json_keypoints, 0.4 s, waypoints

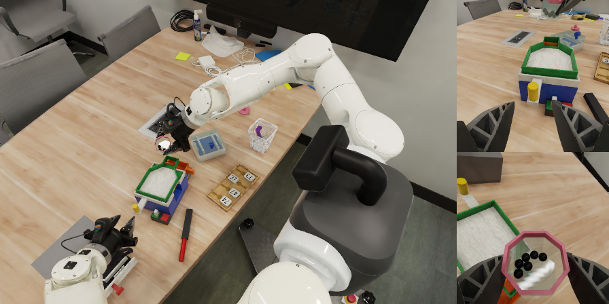R 560 -81 208, 52 43 -74, 84 -41 35, 54. L 499 178 149, 36 -79 -50, -91 -41 0, 41. Camera 31 322 956, 34 -52 -78, -83 -56 1
{"right": {"points": [497.6, -132.8, 296.3, 529.5, -65.8, 195.0, 591.4, -96.5, 221.2]}, "left": {"points": [456.7, 272.7, 208.4, 471.5, 165.1, 148.8, 527.4, 190.4, 148.8]}}

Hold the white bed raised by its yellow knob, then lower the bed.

{"right": {"points": [501.7, -125.4, 295.6, 548.5, -64.4, 202.0, 576.8, -76.0, 214.4]}, "left": {"points": [457.2, 273.3, 208.2, 471.8, 165.5, 148.8, 528.3, 191.0, 148.8]}}
